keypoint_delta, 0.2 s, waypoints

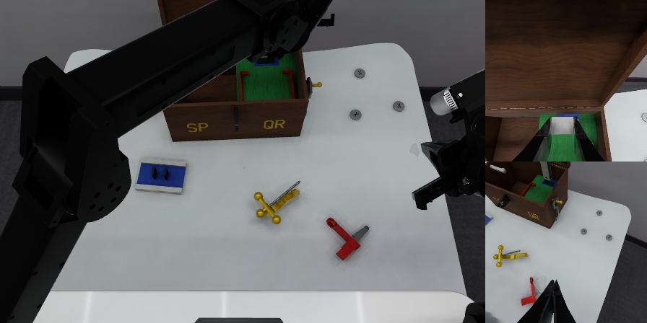R 235 468 238, -33 70 63, 88 -1 47, 0. L 44 511 492, -5 68 74, 100 2 4, 22. Camera 691, 0 90 43, 100 0 0

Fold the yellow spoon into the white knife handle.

R500500500500500500500500500 L501513502488501499511501500
